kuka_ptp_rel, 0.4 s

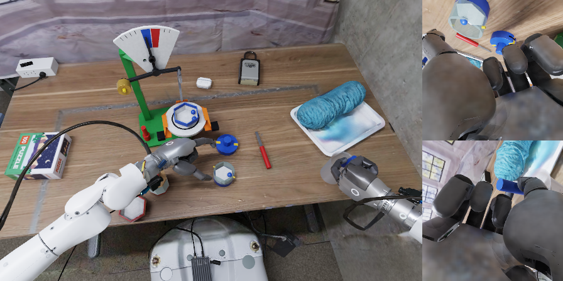R joints -129 -44 41 -121 -132 -4 -26, 353 -442 133, 84 -44 -31, -47 -88 -5, 12, tips -40 -154 232, -40 -175 234, -14 -136 142, 7 -136 145, 23 -142 130. L joints 46 55 45 -121 12 6 -7, 416 -36 104, -15 -65 -75, 97 -23 0, 92, tips -48 114 231, -50 222 232, -12 139 144, 10 141 147, 28 145 133. Camera 98 -4 788, 50 -7 -86, -13 -99 0

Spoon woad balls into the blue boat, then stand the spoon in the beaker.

R: PTP_REL {A1 2.36, A2 0.51, A3 -2.33, A4 1.72, A5 -1.68, A6 -0.43, A7 -0.64}
R: GRIP(0.0)
L: GRIP(94.0)
